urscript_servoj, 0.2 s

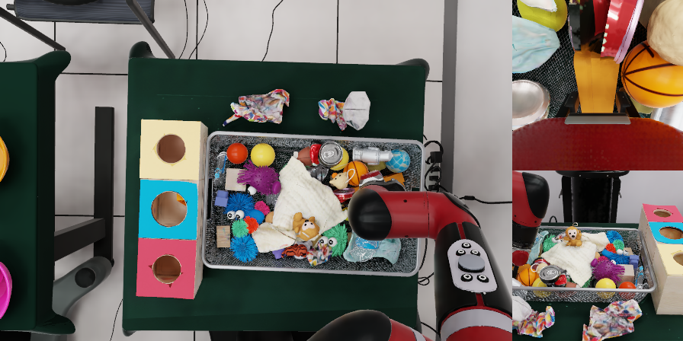R joints -29 -17 -4 77 -34 17 -5, 608 -281 32, 11 -36 -93, 96 29 0, 45. Camera 675 33 1031, -1 -1 -100, -3 -100 1
servoj([-0.5025, -0.2933, -0.0699, 1.3409, -0.5969, 0.2969, -0.0861])
rq_move(7)

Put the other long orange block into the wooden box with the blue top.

servoj([-0.5045, -0.2845, -0.0728, 1.3373, -0.5985, 0.2930, -0.0842])
rq_move(0)
